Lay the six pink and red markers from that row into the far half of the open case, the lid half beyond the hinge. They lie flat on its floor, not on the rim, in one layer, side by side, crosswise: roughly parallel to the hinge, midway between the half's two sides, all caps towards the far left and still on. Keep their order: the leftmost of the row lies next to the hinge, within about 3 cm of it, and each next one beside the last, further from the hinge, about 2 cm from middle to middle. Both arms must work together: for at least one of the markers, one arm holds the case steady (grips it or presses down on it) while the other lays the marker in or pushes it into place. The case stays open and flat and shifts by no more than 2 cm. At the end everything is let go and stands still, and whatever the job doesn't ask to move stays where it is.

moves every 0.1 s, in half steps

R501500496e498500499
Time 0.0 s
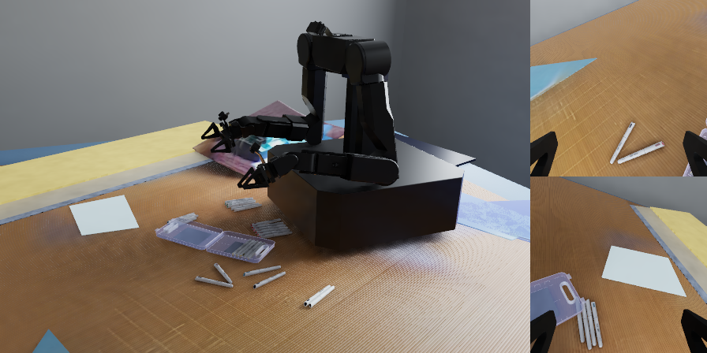C520 R444646734412534466456473585099e548643795 L482649629413538468480532593099e601642646

R497496488494498501500e491500498
R498490468487496497500e481500495
R497486449482494496500e469500491
R493482431478490498500e460500486
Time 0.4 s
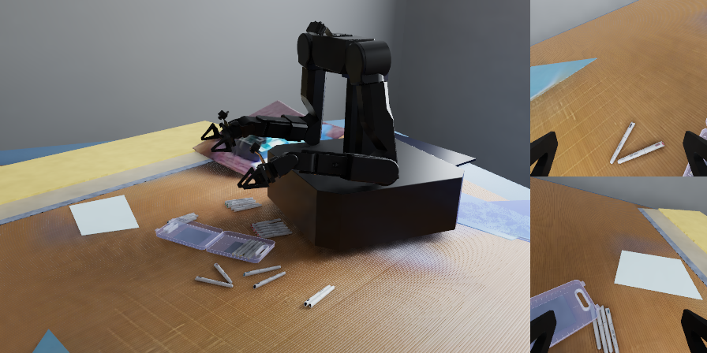C520 R444643727414532459453483586099e545644794 L482649629413538468480532593099e601642646

R497486421475490493500e452500483
R500492413474488487500e447498481
R504490401473486486500e441496478
R508494397472486483500e436494475
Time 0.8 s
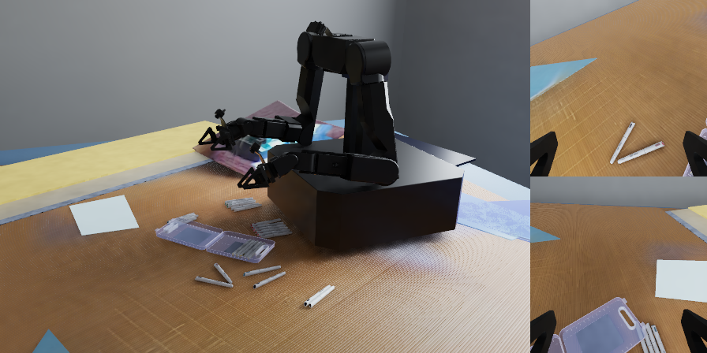C520 R446640709421530446445507583099e534643790 L482649629413538468480532593099e601642646

R516500390473484479500e431490474
R523506391479484475500e428486471
R530512391483482474500e427482470
R536520393485482470500e425478469
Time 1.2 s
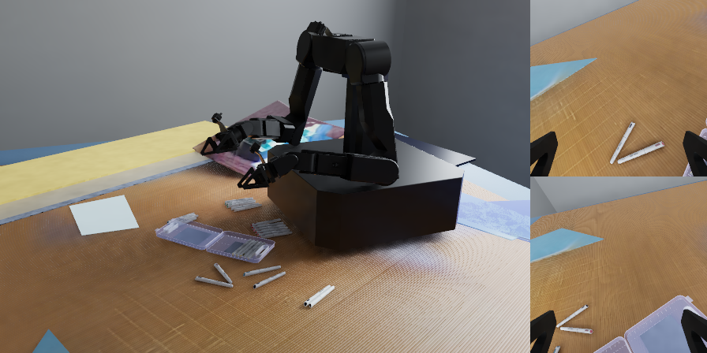C520 R452641686435533431440534572099e521640784 L482649629413538468480532593099e601642646

R541532403493482467500e425474466
R548542410502482466500e425470466
R552552424507484465500e425464466
R557564438513486467500e426462464
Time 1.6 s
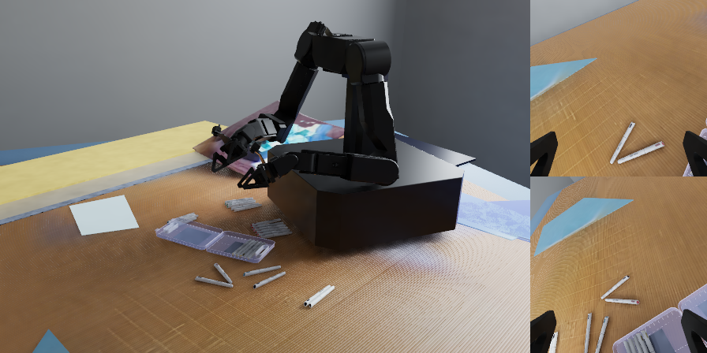C520 R464648667456547423444553564099e506634776 L482649629413538468480532593099e601642646

R555574457522488469500e431458465
R554582477529488470500e432454467
R547584496534492473500e435452469
R539588518539494477500e440450470
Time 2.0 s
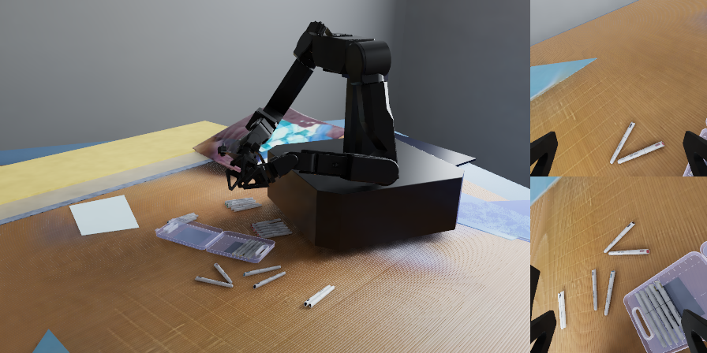C520 R479664662478569431453554570099e494626769 L482649629413538468480532593099e601642646

R533588536542496480500e446450472
R521586555545500482500e449450475
R509578569547502486500e453450476
R498570580547502492500e458450479
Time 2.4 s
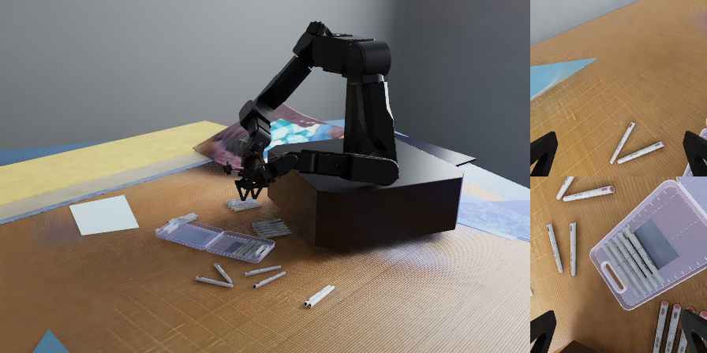C520 R488679672493589455459538583099e484617763 L482649629413538468480532593099e601642646

R493560583543504494500e461452482
R484552587541506497500e467456484
R477542587540506498500e472460488
R474532584536506500500e476464489
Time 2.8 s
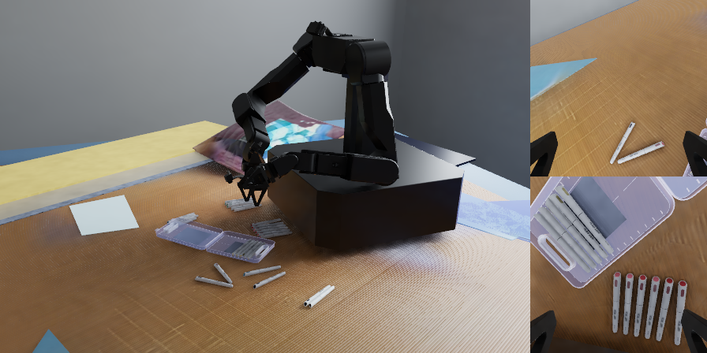C520 R489689687499598481462517591099e479609759 L482649629413538468480532593099e601642646

R473522573532506502500e479468491
R473516563526506503500e485474493
R476510547519506502500e488480496
R478506534512504504500e493488499
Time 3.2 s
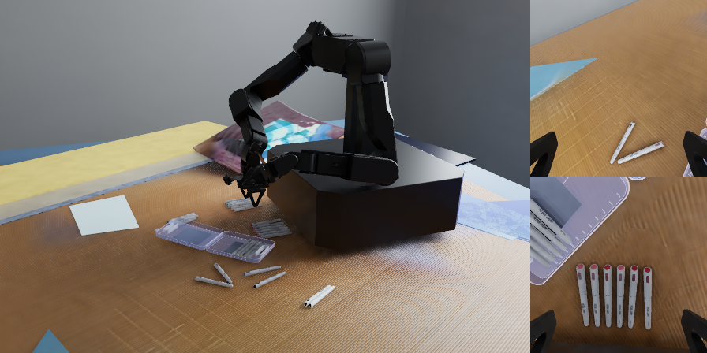C520 R488691696499600495464504593099e476605757 L482649629413538468480532593099e601642646

R481504521506504505500e496492502
R483504515505502504500
R482502514
R480502512505504504500
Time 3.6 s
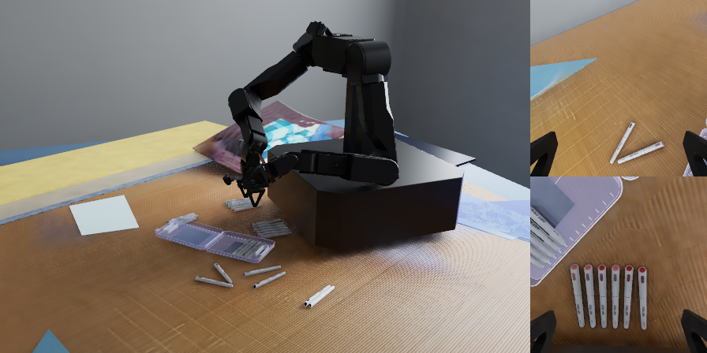C520 R488692697499600497464503593099e476604757 L482649629413538468480532593099e601642646

R481502511503504502500
R485502509
R488500508
R492500507
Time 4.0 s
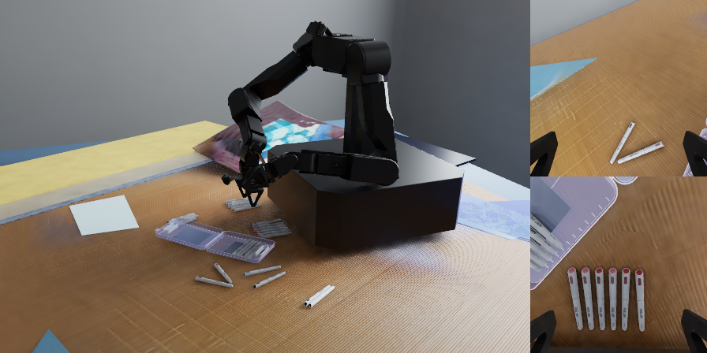C520 R486692698498600497465502594099e475604757 L482649629413538468480532593099e601642646

R495500503
R496500502
hold
hold
hold
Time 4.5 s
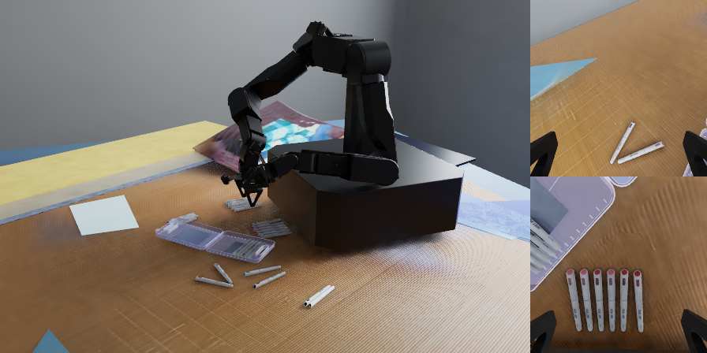C520 R486692698498600498466501594099e475604757 L482649629413538468480532593099e601642646

R504506495500500500460
R507510488501500498460
R514518476502500497460
R523524465501498496460
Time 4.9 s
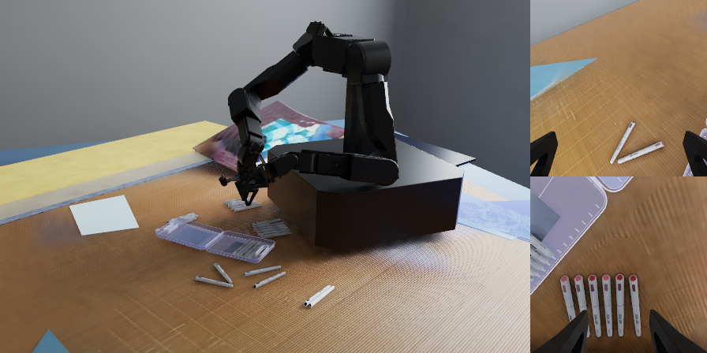C520 R484694697497600500467499594039e476604755 L482649629413538468480532593099e601642646

R536530452499498494473e530532455
R540540455501498493491e536538455
R543550452500500490500
R535546449501502493500
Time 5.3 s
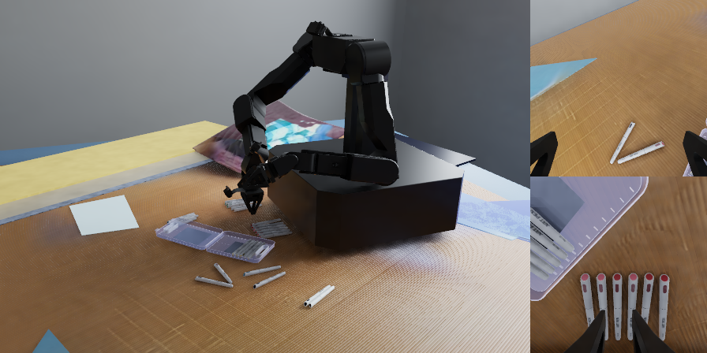C520 R490701689503600500467500594021e481609747 L482649629413538468480532593099e601642646

R525540459
R527540473502500497500
R525536481504498495500
R522534482
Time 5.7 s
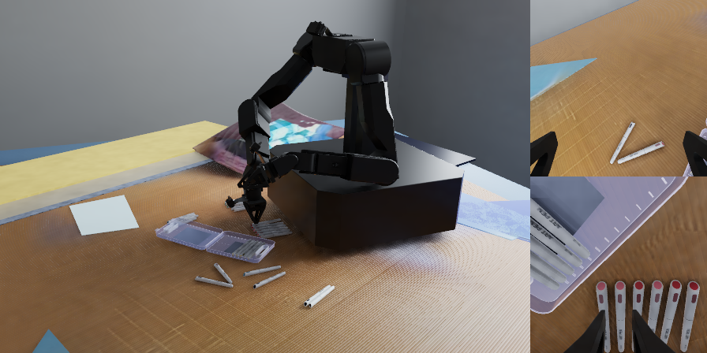C520 R493708684505600502467500594021e486612739 L482649629413538468480532593099e601642646

R524530483500498497500
R526528490
R521520493
R516516492501498498500
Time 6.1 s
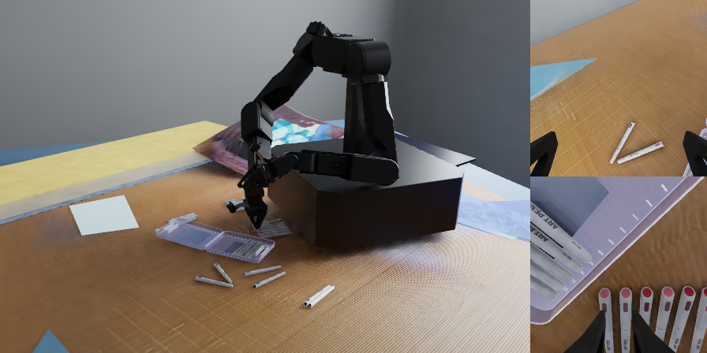C520 R494712683506600502468500595021e489614736 L482649629413538468480532593099e601642646

R517516491
R520518491
R523518493
R523516493
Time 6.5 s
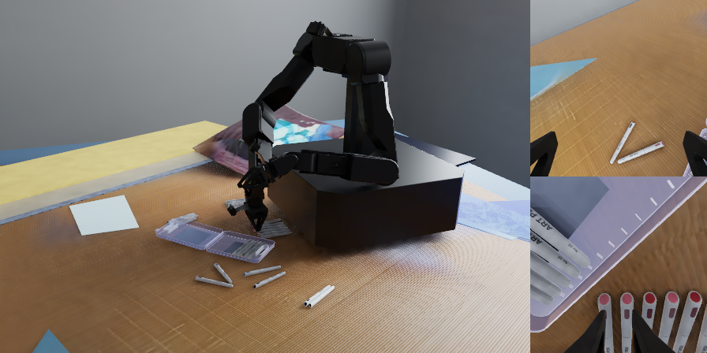C520 R495714683506600503468499595021e491615735 L482649629413538468480532593099e601642646

R522512489
R522510489
R520506491
R519504492
